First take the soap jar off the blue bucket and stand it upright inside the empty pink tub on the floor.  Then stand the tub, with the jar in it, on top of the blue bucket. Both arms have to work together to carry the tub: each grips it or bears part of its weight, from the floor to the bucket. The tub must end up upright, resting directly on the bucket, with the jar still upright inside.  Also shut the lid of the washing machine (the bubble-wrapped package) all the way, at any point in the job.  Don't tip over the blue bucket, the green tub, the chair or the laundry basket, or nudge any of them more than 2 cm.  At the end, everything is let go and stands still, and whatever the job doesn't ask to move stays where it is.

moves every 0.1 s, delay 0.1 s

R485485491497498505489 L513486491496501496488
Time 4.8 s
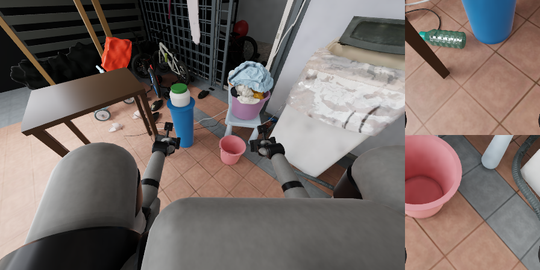C546 R587658384514566574597477501089e576605266 L451656386493565576599516496090e457605267

R471470483493497509488 L525473480493503492488
R463459482494495511480 L532464477493504490481
R464464480493495511488 L532469475492505491488
R464466477492496511482 L532471474491505490481
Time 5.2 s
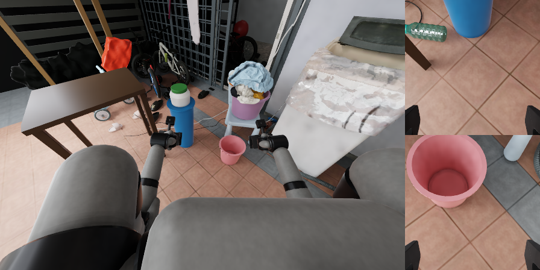C546 R574643377502573568599491507064e575606264 L462641379503572570600504491064e457606265

R464468476491496512488 L532472474491505490488
R462464479493496512481 L533468476492504490482
R462462481493496512488 L533466477492503490488
R463461481493496512481 L532465478492503490481
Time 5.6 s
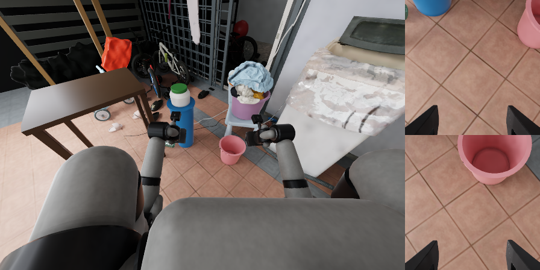C546 R558632366485582556599509514039e572606265 L476629367518579558598489485039e460606265

R465461483496496512488 L532465479492503490488
R481474491497498506494 L516478490496502495494
R480474489498497507488 L516478488497503494488
R486480490495499505488 L512483490495501496488
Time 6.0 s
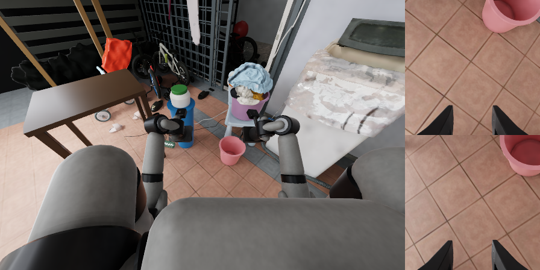C546 R548625361473581552596521517020e569607266 L485625361529581551596477482020e464607266

R477476486497496508494 L519474487498503493494
R483478490497498505500 L514483488496502495500
R491486493495500502500 L508489492495500498500
R484479490496498506487 L514482489496502495487
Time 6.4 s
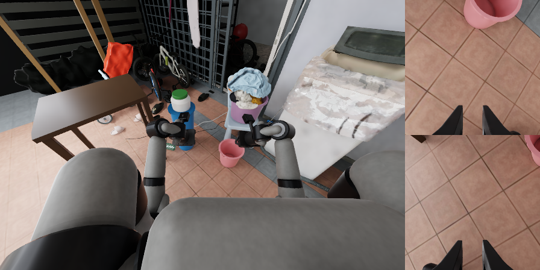C546 R542629358467582547594528518013e567608264 L490628358534581547594471481013e465608264

R484480490494499504487 L514481489495501497487
R476474486497496508500 L522476485497503493500
R484477491497498505500 L515481489496501495500
R493487494495500501500 L507489493495500499500
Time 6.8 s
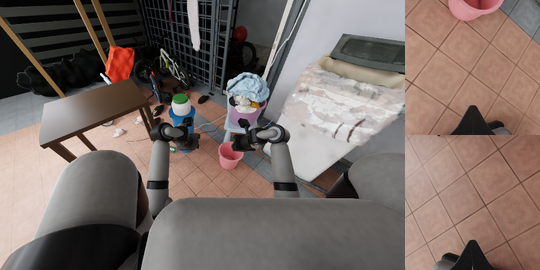C546 R535632353459581542591536520000e564610262 L496631354541580543591464480000e468610262

R499492499496501499500 L502494497496499501500
R499494499 L500495499
R499497499
hold
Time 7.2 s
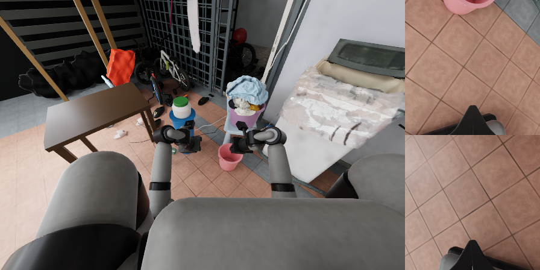C546 R535635353460582540591536519000e563609262 L497634353541582541591463482000e469609262

B505501501
B510501502
B515502502
B518503502
B519503503
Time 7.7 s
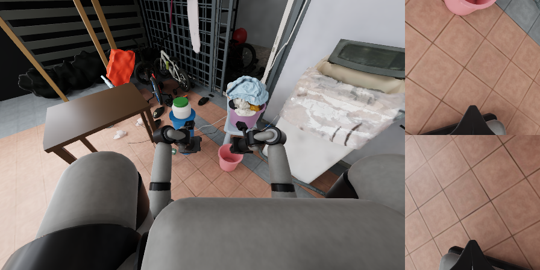C546 R535635353460582540591536519000e563609262 L496635353540582541591464482000e469609262

B519503503
B519503503
B519503503
B518504504
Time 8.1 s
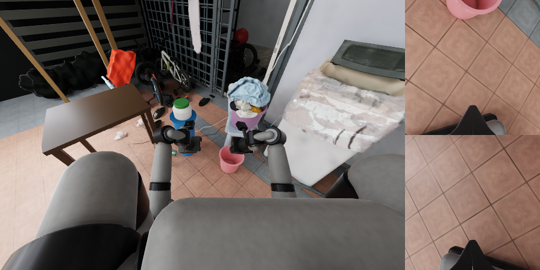C546 R535635353459582540591536519000e563609262 L496635353540582541591464482000e469609262

B518504503
B518504503
B519503504
B519503504
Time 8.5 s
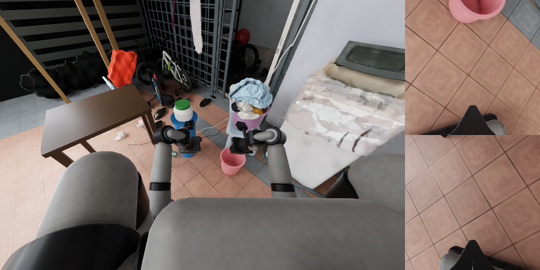C546 R535635353459582540591536519000e563609262 L496635353540582541591464482000e469609262

B519503503
B519503503
B519503503
B519503503
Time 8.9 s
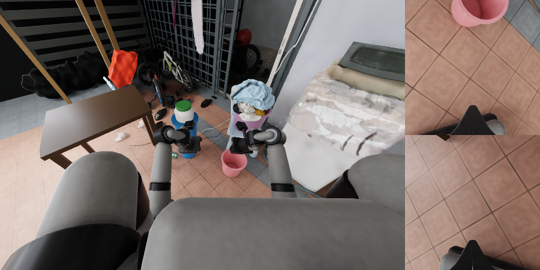C546 R535635353460582540591536519000e563609262 L496635353540582541591464482000e469609262

B519504503
B519504504
B519504504
B518503503
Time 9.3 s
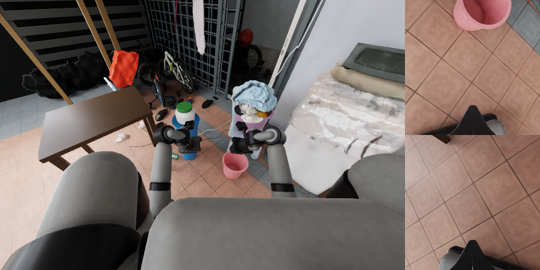C546 R535635353460582540591536519000e563609262 L496635353540582541591464482000e469609262

B518503503
B518503503
B519503504
B519503504
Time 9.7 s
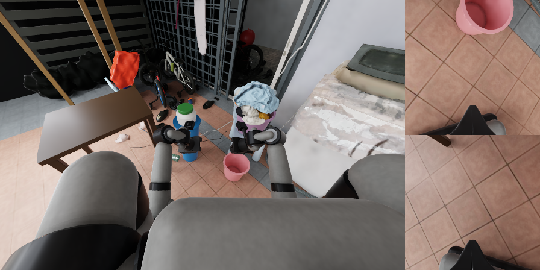C546 R535635353460582540591536519000e563609262 L496635353540582541591464482000e469609262

B519503503
B519504503
B519504503
B519504503
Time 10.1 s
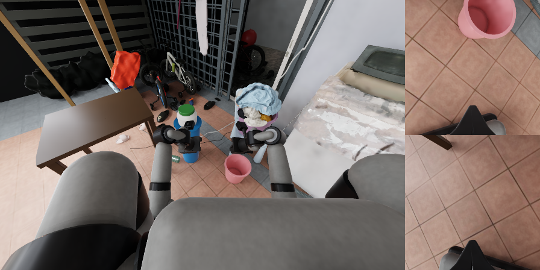C546 R535635353460582540591536519000e563609262 L496635353540582541591464482000e469609262

B519503504
B519503504
B519503503
B519503503
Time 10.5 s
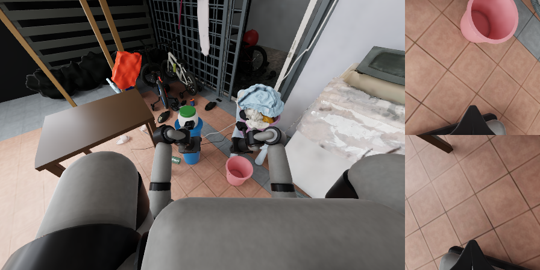C546 R535635353460582540591536519000e563609262 L496635353540582541591464482000e469609262

B519503503
B518503503
B518503503
B518504503
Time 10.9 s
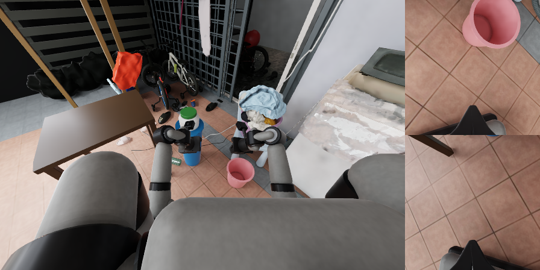C546 R535635353460582540591536519000e563609262 L496635353540582541591464482000e469609262

B519504504
B519504504
B519503504
B519503503
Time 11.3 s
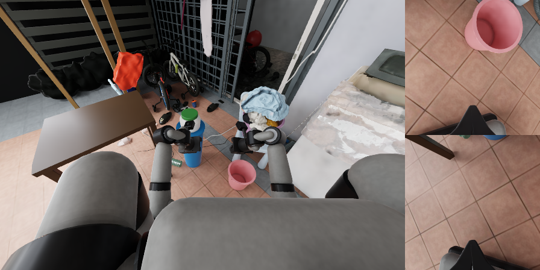C546 R535635353460582540591536519000e563609262 L496635353540582541591464482000e469609262

B519503503
B519503503
B519503503
B519503504
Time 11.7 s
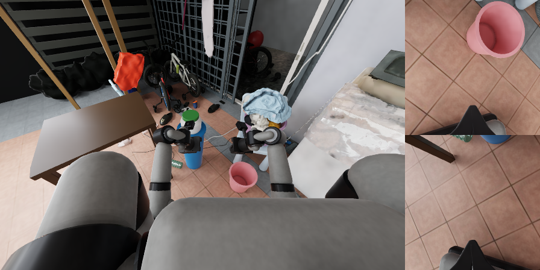C546 R535635353460582540591536519000e563609262 L496635353540582541591464482000e469609262

B519504504
B519504504
B519504503
B519503503
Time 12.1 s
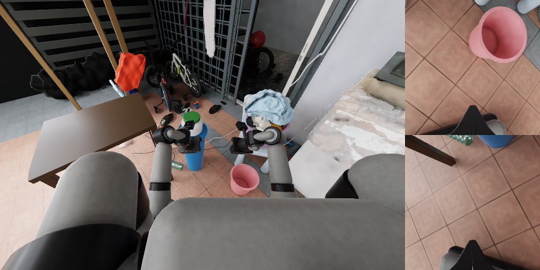C546 R535635353460582540591536519000e563609262 L496635353540582541591464482000e469609262

B519503503
B518503503
B518503503
B518503503
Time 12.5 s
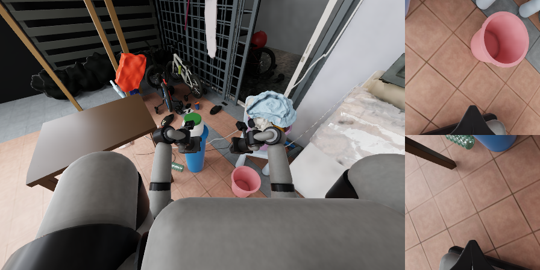C546 R535635353460582540591536519000e563609262 L496635353540582541591464482000e469609262

B519503504
B519503504
B519504504
B519504503
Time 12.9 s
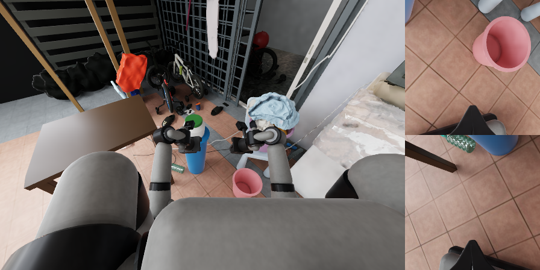C546 R535635353460582540591536519000e563609262 L496635353540582541591464482000e469609262

B519504503
B519503503
B519503503
B519503503
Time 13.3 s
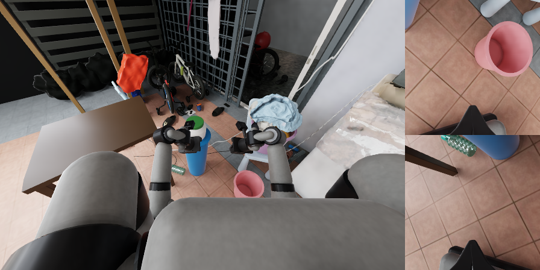C546 R535635353460582540591536519000e563609262 L496635353540582541591464482000e469609262

B519503504
B519503504
B519503503
B519503503
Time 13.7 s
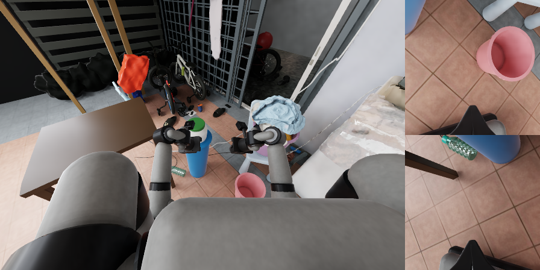C546 R535635353460582540591536519000e563609262 L496635353540582541591464482000e469609262

B519503503
B519503503
B519504503
B518504504
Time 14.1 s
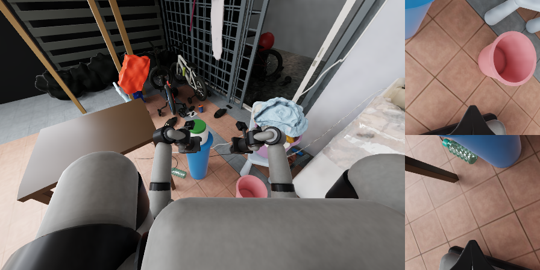C546 R535635353460582540591536519000e563609262 L496635353540582541591464482000e469609262

B518504504
B518503504
B519503503
B519503503
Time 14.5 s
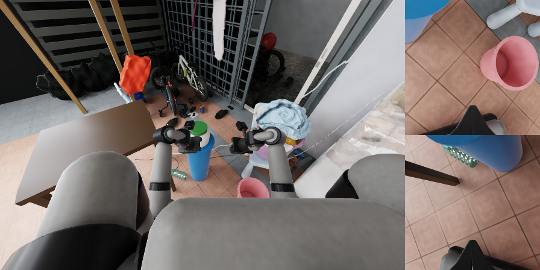C546 R535635353460582540591536519000e563609262 L496635353540582541591464482000e469609262

B519503503
B519503504
B519503503
B519503503
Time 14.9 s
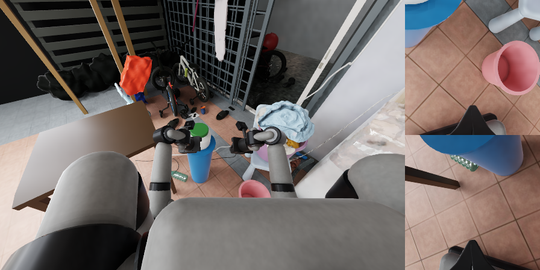C546 R535635353460582540591536519000e563609262 L496635353540582541591464482000e469609262

B519503503
B519503504
B519504504
B519504503
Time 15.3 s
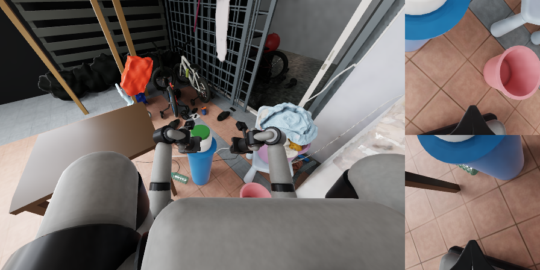C546 R535635353460582540591536519000e563609262 L496635353540582541591464482000e469609262

B519504503
B519503503
B519503504
B519503503
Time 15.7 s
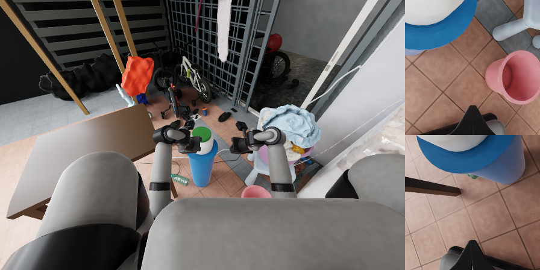C546 R535635353460582540591536519000e563609262 L496635353540582541591464482000e469609262

B519503503
B519503503
B519503503
B519503504
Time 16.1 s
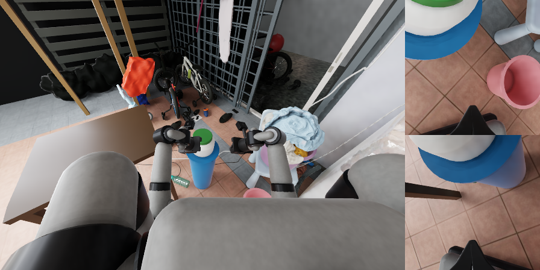C546 R535635353460582540591536519000e563609262 L496635353540582541591464482000e469609262

B518503504
B518503504
B518503503
B519503503
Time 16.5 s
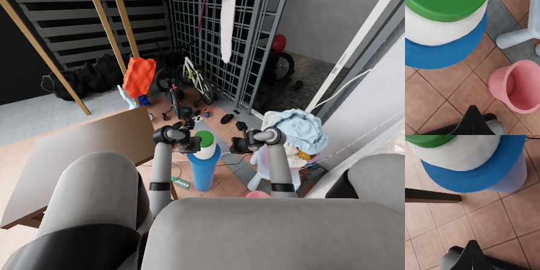C546 R535635353460582540591536519000e563609262 L496635353540582541591464482000e469609262

B519504503
B519504503
B519504503
B519503504
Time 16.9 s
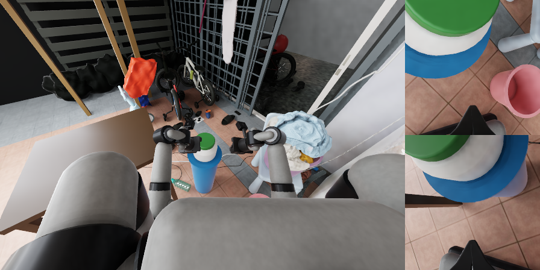C546 R535635353460582540591536519000e563609262 L496635353540582541591464482000e469609262

B519503504
B519503503
B519503503
B519503503
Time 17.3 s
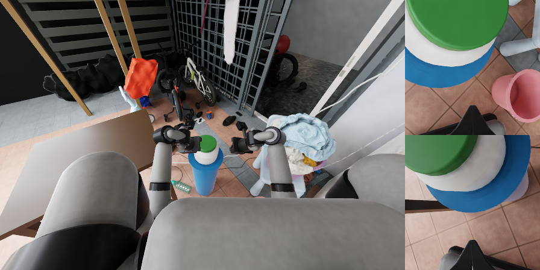C546 R535635353460582540591536519000e563609262 L496635353540582541591464482000e469609262

B519503503
B519503504
B519503504
B519503503
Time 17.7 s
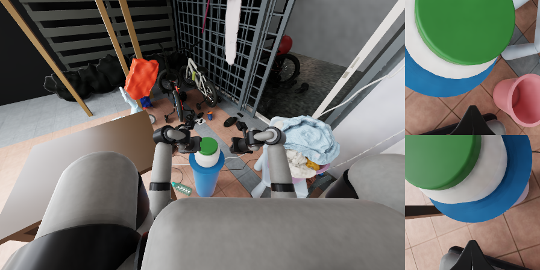C546 R535635353460582540591536519000e563609262 L496635353540582541591464482000e469609262

B519503503
B519503503
B519503504
B519504504
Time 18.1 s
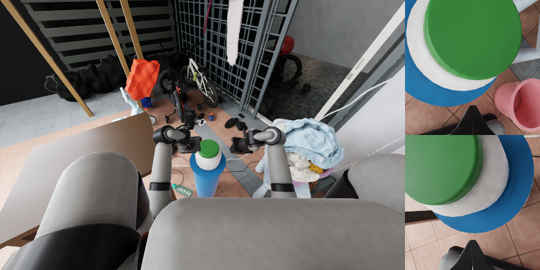C546 R535635353460582540591536519000e563609262 L496635353540582541591464482000e469609262

B519504503
B519504503
B519503503
B518503503
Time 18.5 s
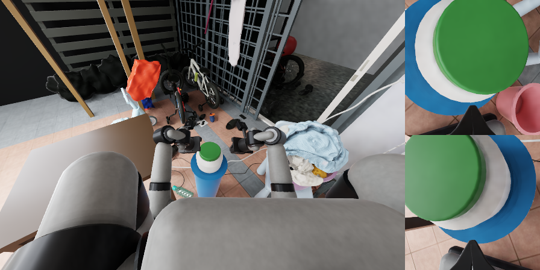C546 R535635353460582540591536519000e563609262 L496635353540582541591464482000e469609262

B518503504
B518503504
B519503503
B519503503
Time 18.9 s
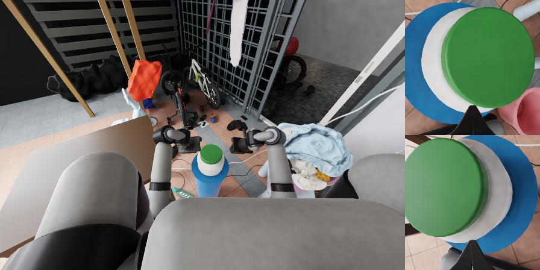C546 R535635353460582540591536519000e563609262 L496635353540582541591464482000e469609262

B514502502
B509502501
hold
hold
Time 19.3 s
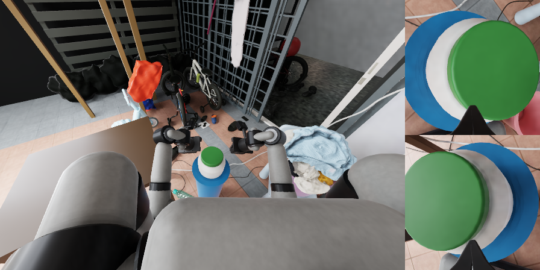C546 R535635353460582540591536519000e564609261 L496635353540582541591464482000e468609261

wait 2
R499513503504502497500 L500513502504499503500
R497526507508503494500 L499528505507497506500
R498538503508503493500 L497540500507497508500
R502539502507504492500e501503480 L495539500507496508500e497503478
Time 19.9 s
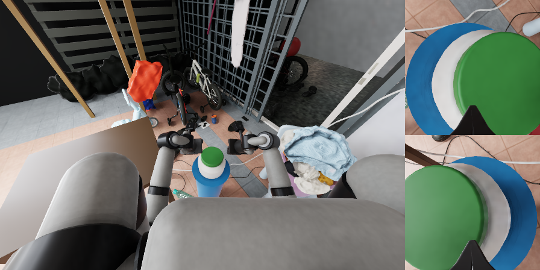C546 R533643356466580550594529518000e566610258 L496643356533580550594471483000e465610257

R501531501505503495500e492504485 L498531500505498505500e507503484
R496525500 L502526499
R497520500 L503521500
R500517501 L501518500
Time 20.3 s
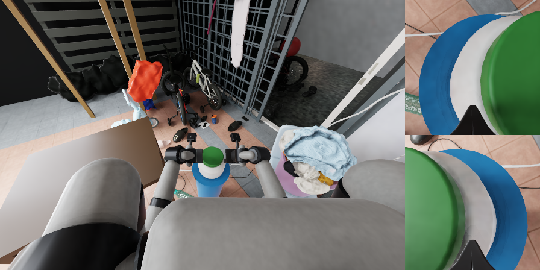C546 R533656356471580553596524516000e565611253 L496656355528580553596476485000e465611252

R499509501e488502495 L501510500e512502496
R497508500e484502495 L504507500e516503495
R491506499 L510504500
R490502500 L510503500
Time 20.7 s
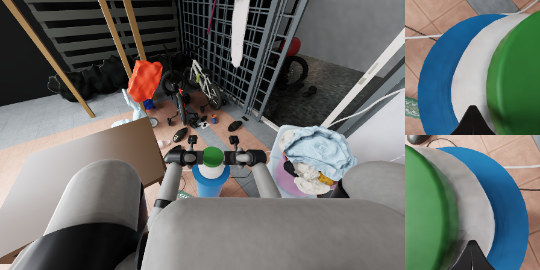C546 R532659356471579554596523516000e563611253 L496659356528579554596477484000e468611252

R491500500 L511501500
R493498500 L508498501
R494498501e487501496 L505498501e513501497
R491498501e484501496 L508498501e516501497
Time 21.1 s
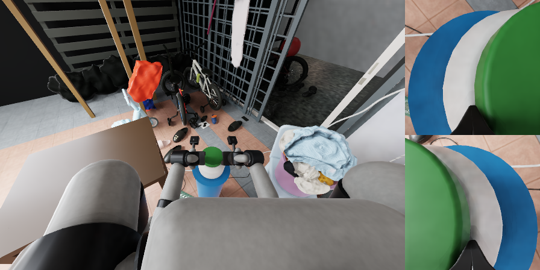C546 R531660357472580554596522516000e560612253 L498660356527579554596478484000e470612252

R490498499 L510497499
R489498498 L511497498
R486497498 L514497498
R486496498 L515497499
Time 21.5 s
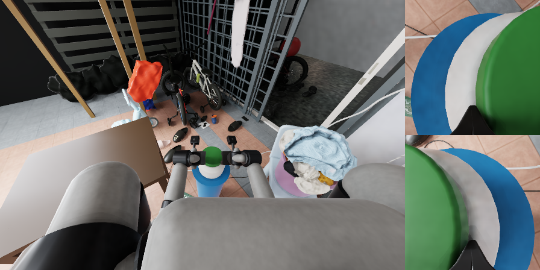C546 R530660357475580555597521515000e557612252 L498660356525580555597480486000e473612251

R486497498e491500497 L514497499500501497500
R486497498500498503500e491500497 L514496499500501497500e508499498
R486497497500498503500 L514496498500502497500
R486497496500497503500 L515497498500502496500
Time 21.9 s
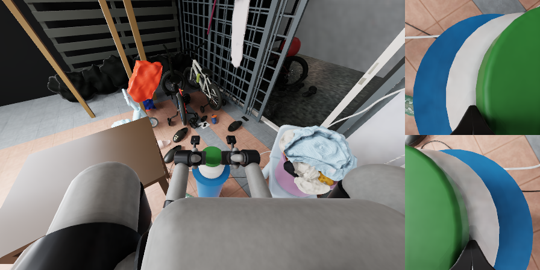C546 R530660357476580555597519514000e555612252 L498660357523580555597481487000e474612251

R486497497500497504500 L514497498500503496500
R486497497500497504500 L513497498500502496500
R486497497500497504500 L514497498500502496500
R486497497500497504500 L513497498500502496500
R486497497500497504500 L513497498500502496500
R486497497500497504500 L514497498500502496500
R486497497500497504500 L514497498500503496500
R486497497500497504500 L513497497500503496500
R486497497500497504500 L513497498500502496500
R486497497500497504500 L513498498499502496500
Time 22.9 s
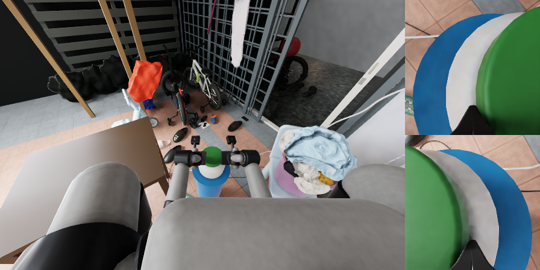C546 R531660357476580555597519514000e555612252 L498660356524580555597481486000e475612251

R486497497500497504500 L513498497499502496500
R486490497500497504500e498492498 L513489499500502496500e502492500
R486483497500497504500e498485498 L513482499500502496500e502485500
R486476498500498504500e499480499 L513476500501502496500e502480500
R485473500501498505500e499478500 L513472501501502496500e502478500
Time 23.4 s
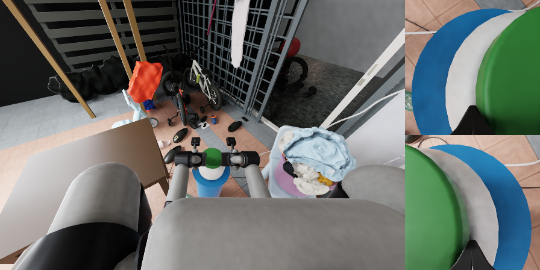C546 R531663355477582553597519513000e555612251 L499663354524581553597480487000e475612250

R484470502502497505500e499478501 L513471503501502496500e502478501
R484475503502497505500e499484501 L512476504502502496500e502484502
R484482503502497505500e499491501 L512483504502502496500e502491502
R484487503502497505500e499495501 L513488504502502496500e502495502
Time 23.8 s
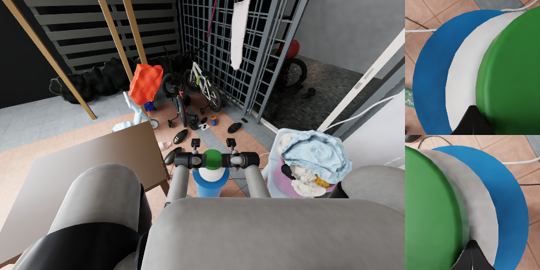C546 R531663355477582553597519513000e555612251 L499663354524582553597480487000e475613250

R484489503502497505500e499497501 L513490504502502496500e502497502
R484489503502497505500e499497501 L513490504502502496500e502497502
R484489503502497505500e499497501 L513490504502502496500e502497502
R484489503502497505500 L512490504502502496500
R484489502502497505500 L513490503502502496500
R484489503502497505500 L513490504502502496500
R484489503502497505500 L513490504502502496500
R484489503502497505500 L513490504502502496500
R484489503502497505500 L513490504502502496500
R484489503502497505500 L513490504502502496500
R484489503502497505500 L513490504502502496500
R484489503502497505500 L513490504502502496500
R484489503502497505500 L513490504502502496500
R484489503502497505500 L513490504502502496500
R484489502502497505500 L513490504502502496500
R484489503502497505500 L513490504502502496500
R485489503502497505500 L511490504502502496500
R486489503502497505500 L510490504502502496500
R486489503502497505500 L510490504502502496500
R486489503502497505500 L510490504502502496500
R486488503502497505500 L511489504502502496500
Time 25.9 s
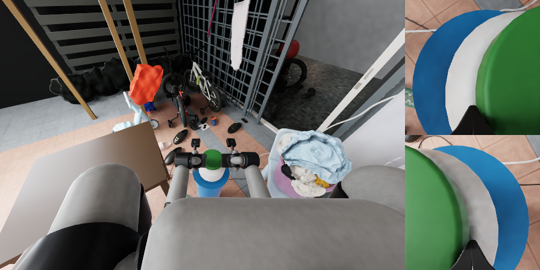C546 R531663355477582552597519514000e555612251 L499663353524581553597480487000e475612250

R486488503502497505500 L511490504502501496500
R486488503502497505500 L511490504502501496500
R486489503502498505500 L510490504502501496500
R486489504502498505500 L510490504502501496500
R486489504502498505500 L510490504502501496500
R486489503502498505500 L510490505502501496500
R486489503502498505500 L510490505502501496500
R486489503502498505500 L511490504502501496500
R487490503502498504500 L510491504501502497500
R487491503502498504500 L510491504501502497500
R487491503502498504500 L511491504501502497500
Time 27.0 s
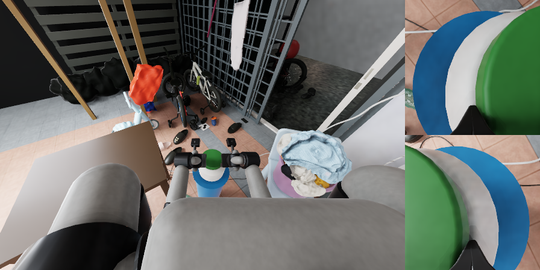C546 R531662355476582553597519514000e555612251 L499662354524581553597480486000e475612250

R487491503502498504500 L511492503501501496500
R487491503502498504500 L510493502501501497500
R487491503502498504500 L510494502501501497500
R486491503502497504500 L509494501501501497500
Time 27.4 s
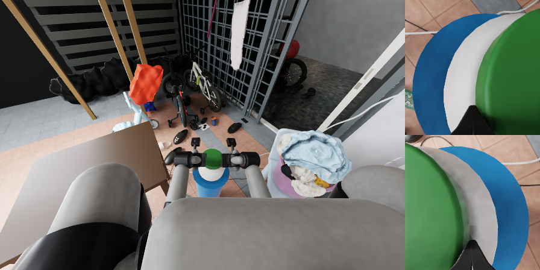C546 R531662355477582553597519514000e555612251 L499661354525581553597479486000e475612250

R487490503502497504500 L510494501501502497500
R486490503502498505500 L509494501501502497500
R486491502502498505500 L509495501501501497500
R486491502502498504500 L509494501501501497500
R486491503502497504500 L509495501501502497500
R486491503502497504500 L509495501500502497500
R486491503502498505500 L509495501500502497500
R486491503502498505500 L509495501
R486491502502497505500 L509495500
R485491503502497505500 L508496500
R485491503502498505500 L509495500
R486490503502498504500 L509495501
